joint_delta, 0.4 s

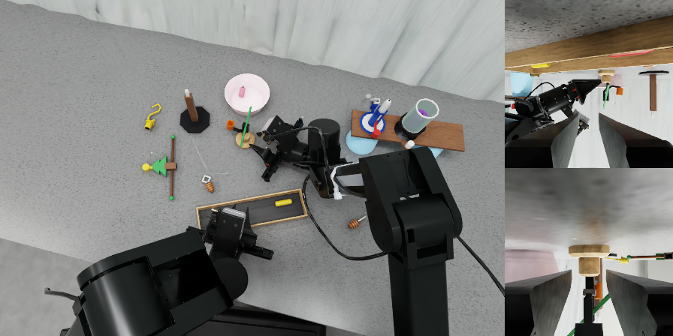R joints 18 146 76 39 -42 -24, 479 26 33, 38 83 -40, -91 42 1, 34. L joints -55 124 19 81 -42 -17, 288 43 88, 92 -16 -35, 17 99 -1, 24. Camera 133 12 743, 36 2 -93, 11 -99 2

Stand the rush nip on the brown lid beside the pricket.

R515526538493511508501 L500500500500500500499
